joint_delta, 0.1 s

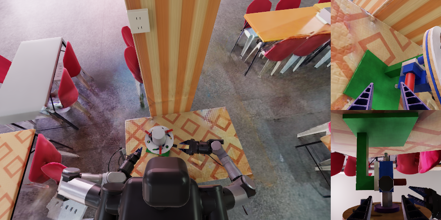R joints -15 -51 26 -87 -118 54 -3, 341 -124 169, 19 83 -52, -97 22 -1, 39. L joints -29 77 -90 -133 -53 57 -74, 321 183 191, 84 -30 -44, 11 -71 69, 37. Camera 37 -32 1314, 48 2 -88, 0 -100 -2

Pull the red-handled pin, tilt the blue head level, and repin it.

R500500500500500500500501 L525456490541428527495501
